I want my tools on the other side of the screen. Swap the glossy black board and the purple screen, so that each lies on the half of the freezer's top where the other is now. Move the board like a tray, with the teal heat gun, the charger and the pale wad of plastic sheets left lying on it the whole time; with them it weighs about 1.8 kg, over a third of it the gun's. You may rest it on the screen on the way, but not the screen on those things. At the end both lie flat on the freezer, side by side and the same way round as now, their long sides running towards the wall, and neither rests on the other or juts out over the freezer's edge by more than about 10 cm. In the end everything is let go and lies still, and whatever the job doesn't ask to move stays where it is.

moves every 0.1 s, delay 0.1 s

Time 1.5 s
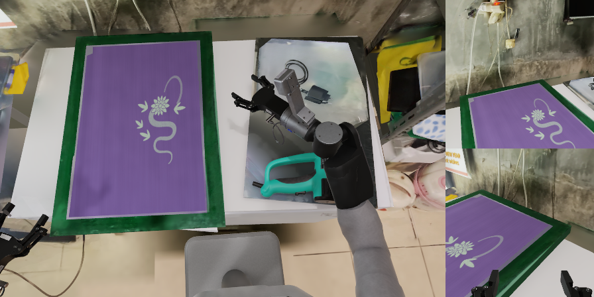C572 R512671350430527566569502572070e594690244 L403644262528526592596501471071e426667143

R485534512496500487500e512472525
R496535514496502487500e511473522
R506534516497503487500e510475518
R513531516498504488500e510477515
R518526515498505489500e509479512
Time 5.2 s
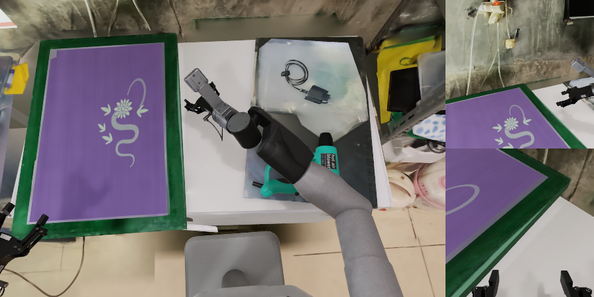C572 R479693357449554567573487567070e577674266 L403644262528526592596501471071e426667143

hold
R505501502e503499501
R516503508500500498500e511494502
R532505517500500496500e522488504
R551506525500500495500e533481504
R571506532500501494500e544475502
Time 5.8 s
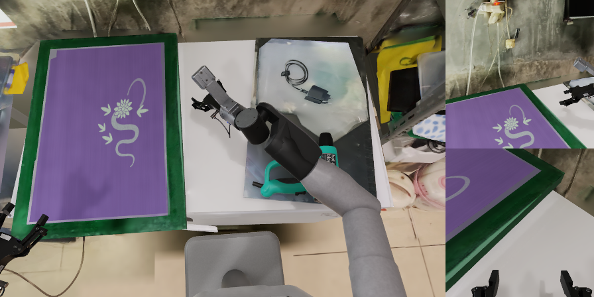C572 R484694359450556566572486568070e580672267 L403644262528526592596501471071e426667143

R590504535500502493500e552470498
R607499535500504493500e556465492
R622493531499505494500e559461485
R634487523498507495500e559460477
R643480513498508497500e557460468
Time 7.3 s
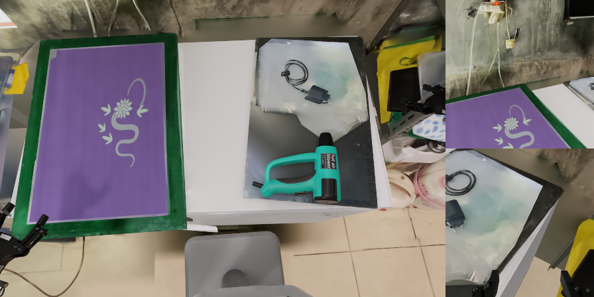C572 R635677347464562570587494549070e639635223 L403644262528526592596501471071e426667143

R503499498
hold
hold
hold
L501504500499501497500e500499499
L505515501497502489500e502496497
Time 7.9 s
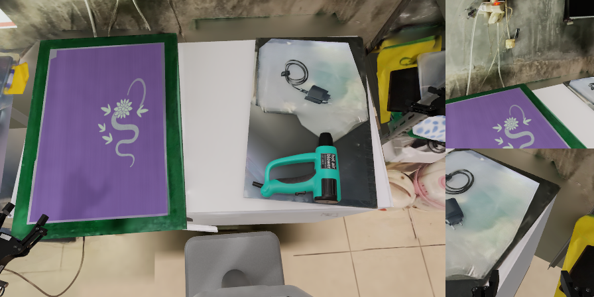C572 R637677346464561570587495549070e640634221 L403644262529526592595500470071e427666143

L510531501494504477500e503493494
L514545498491504467500e505489491
L515555494489503459500e507486489
L516561489487502455500e507483489
L515564484485499452500e507482489
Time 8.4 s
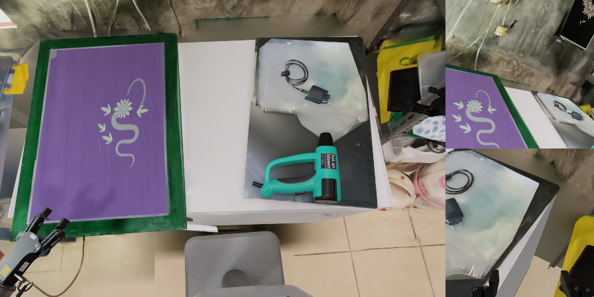C572 R637677346464561570587495548070e640634221 L410662261547516587579449467071e429662140

L514565478484496452500e507481489
L512563474484494454500e508481489
L511558471485492459500e507482491
L510550471486491466500e507483492
L508539475489493474500e505487494
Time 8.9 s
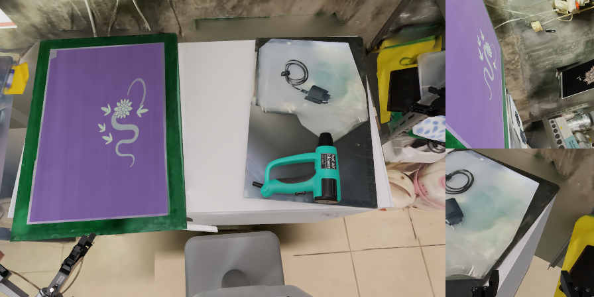C572 R637677346464561570587495548070e640634221 L415688251546501589523403489071e432654135

L505525484493496485500e502493497
L502511493497498494500e501497499
L501503498
hold
hold
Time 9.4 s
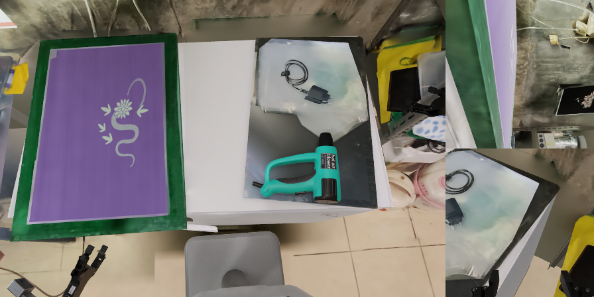C572 R637677346464561570587495548070e640634221 L417698244540500592499400500071e433651133

hold
L500506501
L501512503
L502514504
L502513505e505518504
L502514505e505519504
L500512505
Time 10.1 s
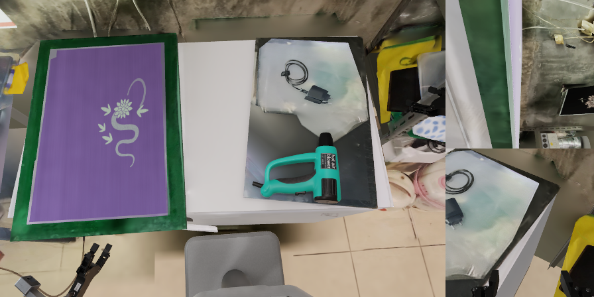C572 R637677346464561570587495548070e640634221 L418704246540500592499400501071e433655135

L502509508
L504506512
L506505514
L506504514
L506503512
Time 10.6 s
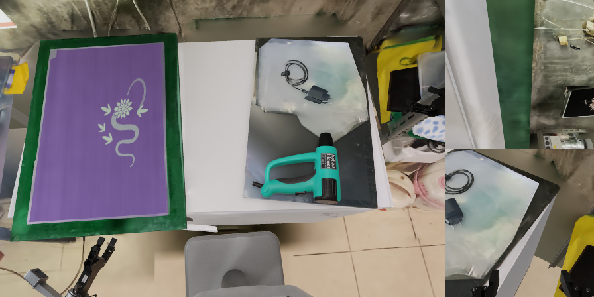C572 R637677346464561570587495548070e640634221 L419709249540501592499400501071e433660136

L505502511
L504502510
L504501510
L504500509
L504499509
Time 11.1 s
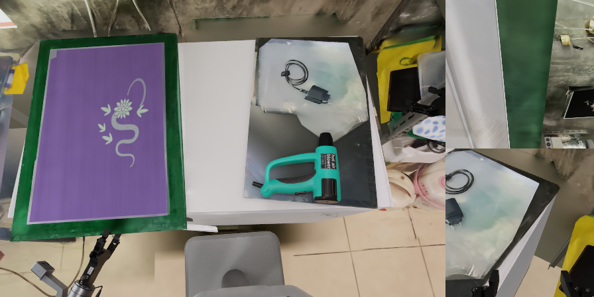C572 R637677346464561570587495548070e640634221 L422711255540500592499400501071e433664138

L503499508
L503499507
L503499506
L503499506
L502499506
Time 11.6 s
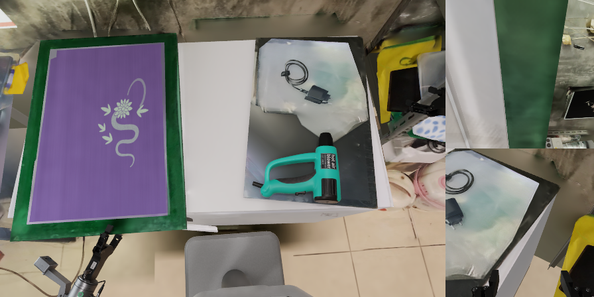C572 R637677346464561570587495548070e640634221 L423711258540500592499400501071e433665139

L502499505
L502499505
L502499505
L502499505
L502499505
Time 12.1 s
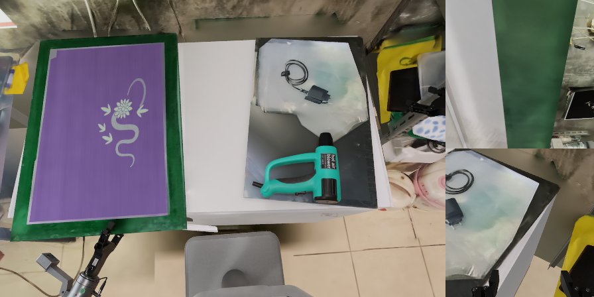C572 R637677346464561570587495548070e640634221 L424711260540500592499400501071e433666140

L502499505
L502499505
L502499504
L502499504
L502500504
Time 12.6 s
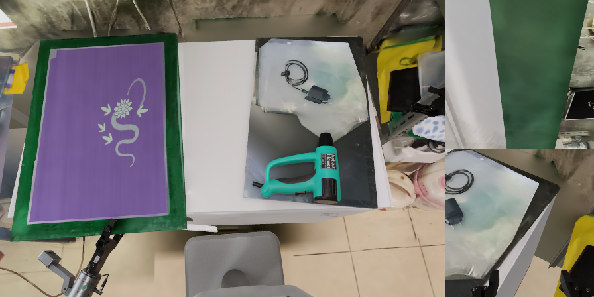C572 R637677346464561570587495548070e640634221 L425711262540500592499400501071e432667141

L501499503
L501499502
hold
hold
L500499501500500500460
L500499501500500500460
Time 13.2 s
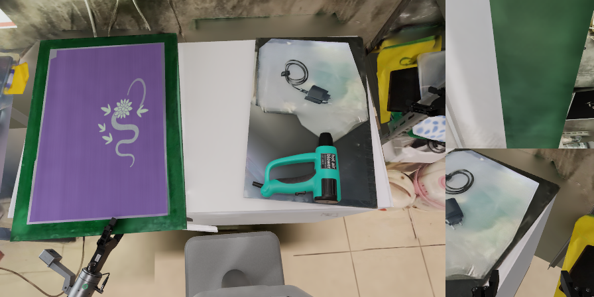C572 R637677346464561570587495548070e640634221 L425711262540500592499400501065e432668141

L500499501500500500460
L500500501500500500461
L500498501501500500467
L500498500501500500467
L500498500501500500467
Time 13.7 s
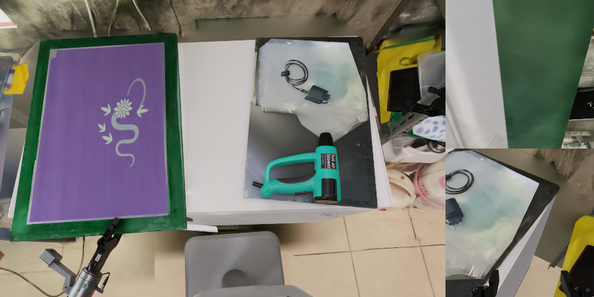C572 R637677346464561570587495548070e640634221 L425711262540501592499400501034e432668141

L501493499500500499490
L501487497500500497490
L502484496500500496490
L502484496500500496490
L503483496500500496490
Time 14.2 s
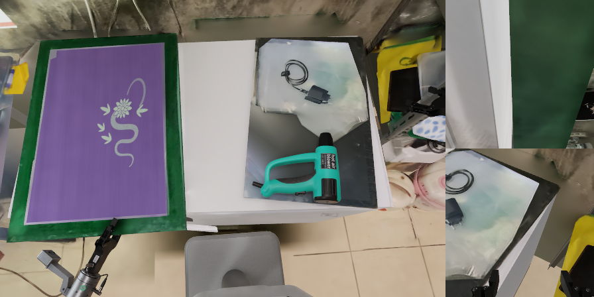C572 R637677346464561570587495548070e640634221 L426708262540500592497400502034e433666140

L503483495501500496490
L503483495501500496490
L502485497500499497490
L502485495501499496490
L503484493503499494490
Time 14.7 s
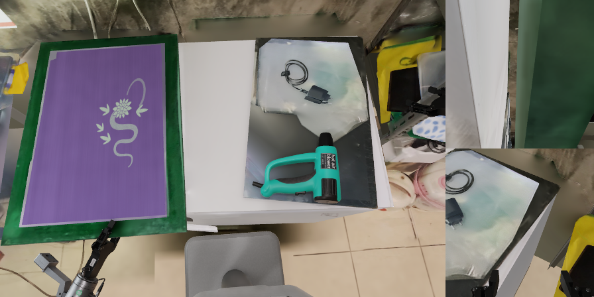C572 R637677346464561570587495548070e640634221 L427701260539500592492400503035e434661137

L503482493504499492490
L503481493504499492490
L502481493503499493490
L502482493503499493490
L500481496503499493490
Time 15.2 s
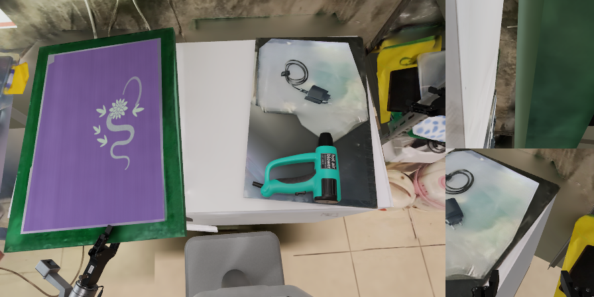C572 R637677346464561570587495548070e640634221 L428695256538493592481402500035e437658134

L497480499503499493490
L496480500503499493490
L496480500503499493490
L496480500503499493490
L496482501503499494490
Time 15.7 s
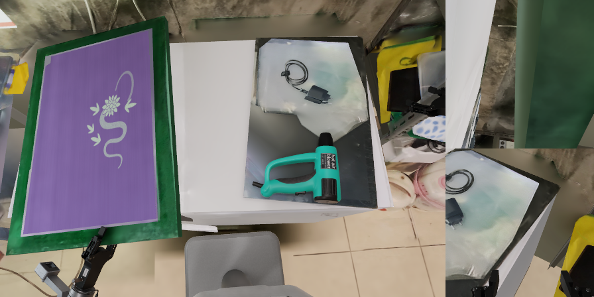C572 R637677346464561570587495548070e640634221 L427688255536487593470405498035e436654133

L495482501503499494490
L494481501503499493490
L493481501502499493490
L493482500502499493490
L493482500502499494490
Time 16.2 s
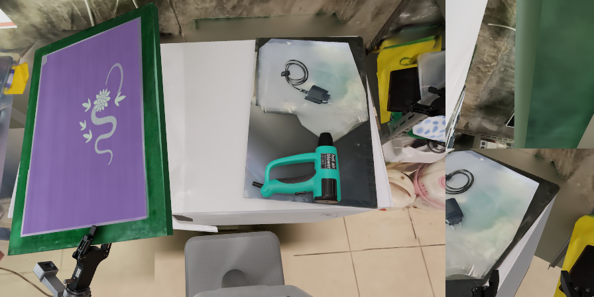C572 R637677346464561570587495548070e640634221 L425681256533481593460409495035e434650133

L494483500502499494490
L496489500502499496490
L497494500
L498495500
L498495500
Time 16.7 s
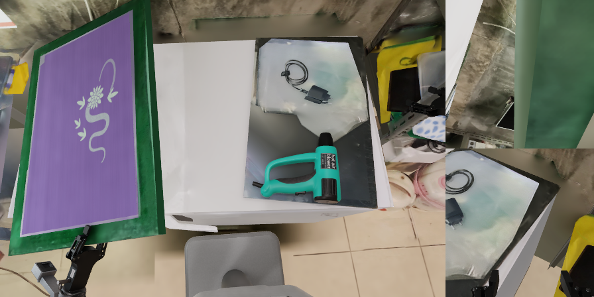C572 R637677346464561570587495548070e640634221 L423677256531478593454411494035e432647133

L498495500
L498495500
L498496500
L499497500
hold
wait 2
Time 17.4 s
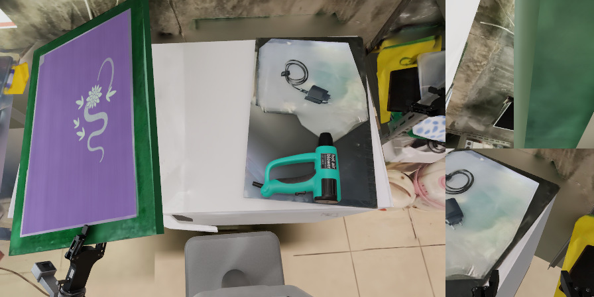C572 R637677346464561570587495548070e640635221 L423676256530477592454412493035e432647133

hold
R499515500500502500500
R498530500500503500500
R495541497498503499500
R496528497
R496527498499502500500
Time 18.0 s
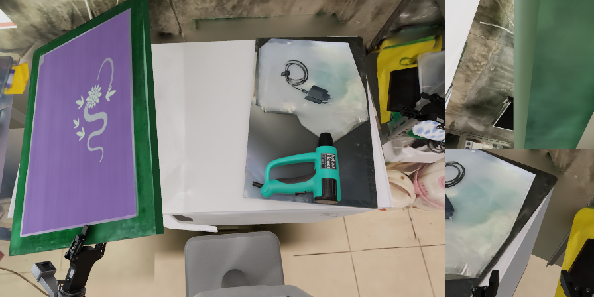C572 R637686346468561572589494545070e640635220 L423676256530477592454412493035e432647133

R497532500500504500500
R495542497499503500500
R495528497
R495529497498502500500
R495532500499504500500
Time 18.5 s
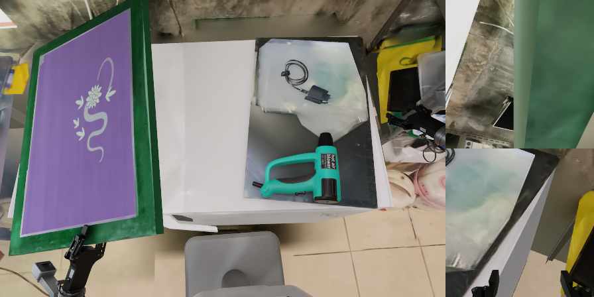C572 R637699346471561574591494540070e640636221 L423676256530477592454412493035e432647133

R492536498499503500500
R493525498
R495515498
R481507499
R468504499499499500500
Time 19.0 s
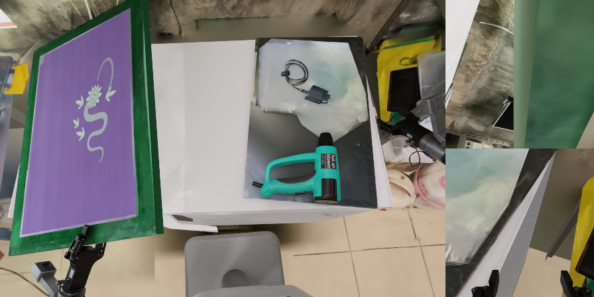C572 R635711346476561575593494535070e639637223 L423676256530477592454412493035e432647133

R458502497499497501500
R473499498
R464501497499496501500
R460502497499497500500
R452502496499496501500
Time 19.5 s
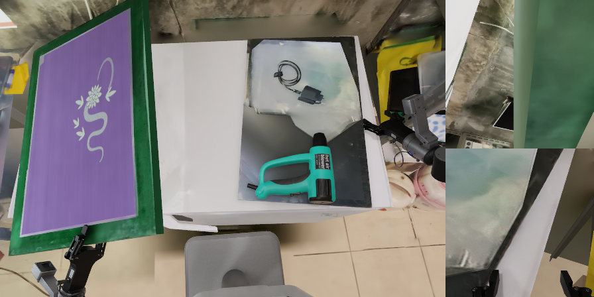C572 R623711345476562575593493535070e639637222 L423676256530477592454412493035e432647133

R463502496499496502500
R464503496499496501500
R461503496499497500500
R452503495499496502500
R458503496499495502500
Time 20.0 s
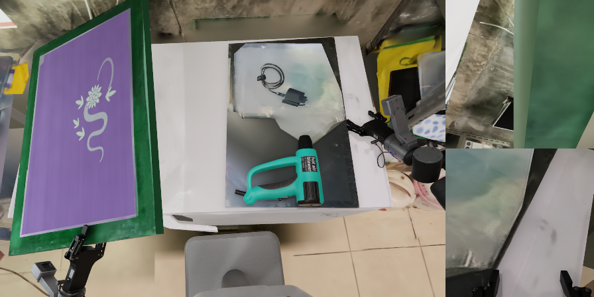C572 R609711345475561575593493537069e639637222 L423676256530477592454412493035e432647133

R466503496498496501500
R472503496
R471502496499497501500
R472502496499496501500
R477503496499497501500
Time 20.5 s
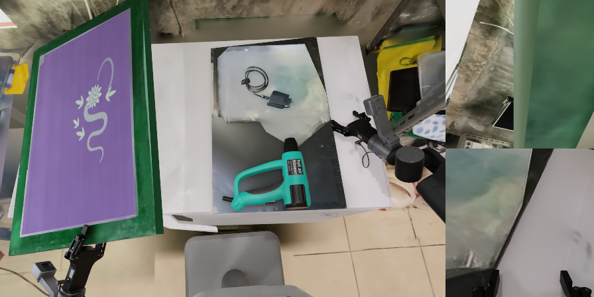C572 R598711345473562574592493539069e639638225 L423676256530477592454412493035e432647133

R480503496
R480503496
R481503496499497501500
R481503496499497501500
R482503496
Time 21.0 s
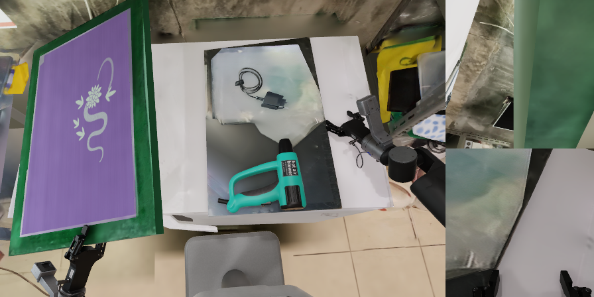C572 R593711344473562574592493539069e638638226 L423676256530477592454412493035e432647133

R483504496499498501500
R486504496498498501500
R488503496498497501500
R489503496499497501500
R490503497
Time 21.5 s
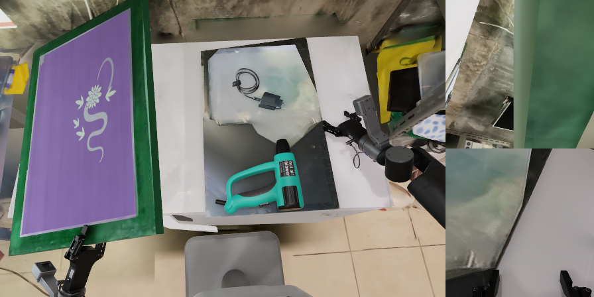C572 R591711344472562573591494540069e638638227 L423676256530477592454412493035e432647133

R491503497
R492503497
R493503497
R494502497
R495502497
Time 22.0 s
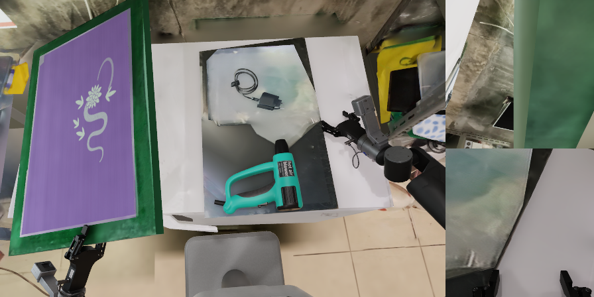C572 R590711344471562573591494541069e638638227 L423676256530477592454412493035e432647133

R495502497
R495502498
R496502498
R498502498
hold
hold
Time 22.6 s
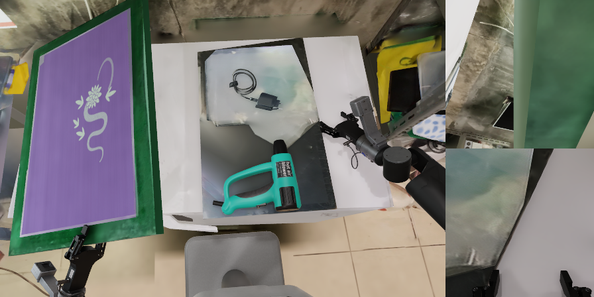C572 R589711344470562573591494542069e638638226 L423676256530477592454412493035e432647133

hold
R506500486
R512500472
R512500478
R511498479
R510495473
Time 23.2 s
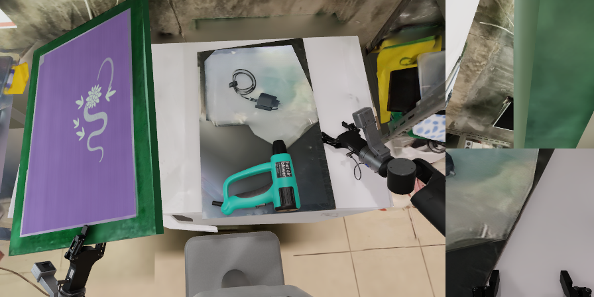C572 R589713335469563571590496543069e640637221 L423676256530477592454412493035e432647133

R511497473
R503497487
R496497498
R483497500
R471497499
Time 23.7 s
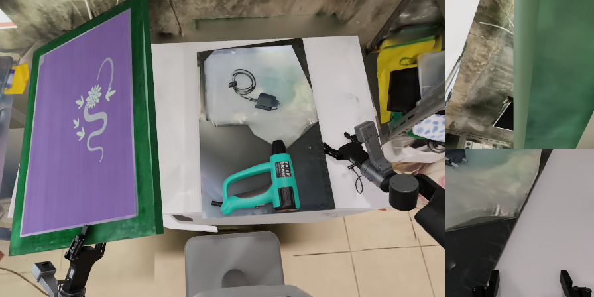C572 R589712326471562572591494542069e641635213 L423676256530477592454412493035e432647133

R462498498500498501500
R460499498500497500500
R466499499
R466498498
R465498498500498501500
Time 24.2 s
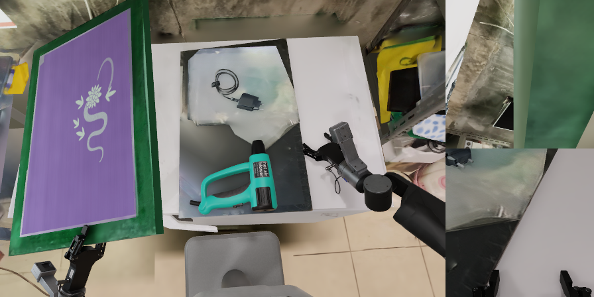C572 R573712325470563572590494543069e640637220 L423676256530477592454412493035e432647133

R466499498
R466499499
R467498500500499500500
R468498499
R480497500
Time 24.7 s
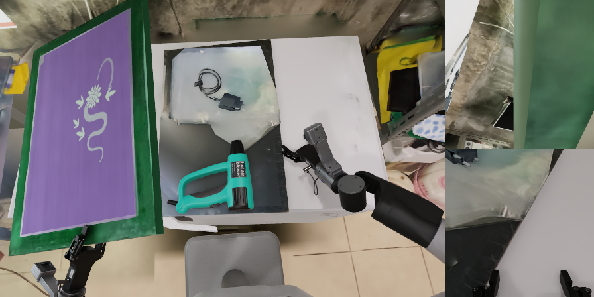C572 R557712324468563571589494545069e637640230 L423676256530477592454412493035e432647133

R486497502
R487498503501500500500
R485498502
R488498502
R491497502
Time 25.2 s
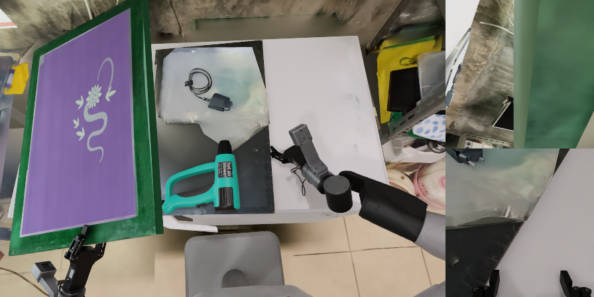C572 R547712323467563570588494547069e634643237 L423676256530477592454412493035e432647133

R492497502
R494497502
R494498502
R494498503500500500500
R494497503
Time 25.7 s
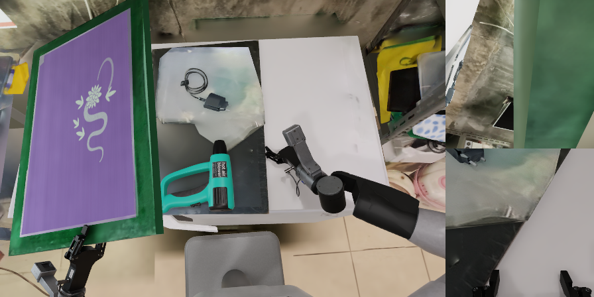C572 R543712323467563570588494547069e632644240 L423676256530477592454412493035e432647133

R498497504
R502497505
R503497505
R503497505
R503497505
R503497505
R503497505
R503498504
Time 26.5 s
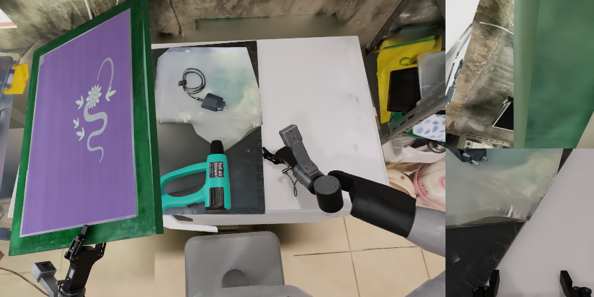C572 R541712323466564569588495548069e631644241 L423676256530477592454412493035e432647133

R503499503
R503499502
R503499501
R502500501
hold
hold
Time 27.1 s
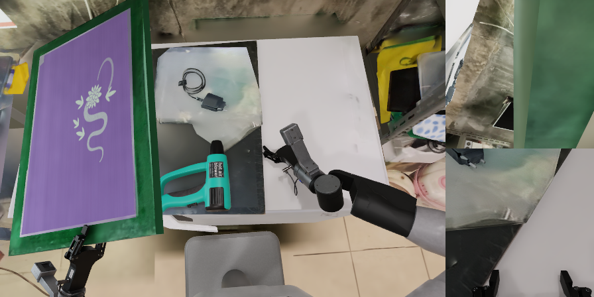C572 R542712323466563570588495548070e631644242 L423676256530477592454412493035e432647133

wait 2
R494500500
R488500501
R475500501500498501500
R465501500500497501500
R456502498499496501500
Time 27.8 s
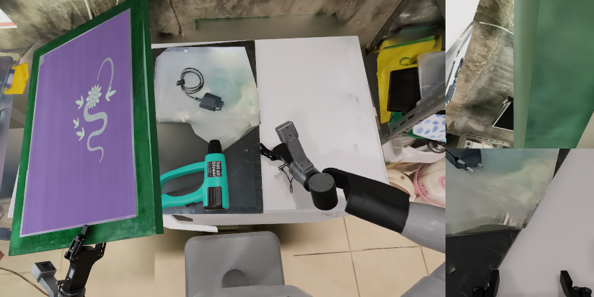C572 R538711326468562571588493546069e628645246 L423676256530477592454412493035e432647133

R454503497498496501500
R455503497498496500500
R468503496499497500500
R468504496499497500500
R465504498
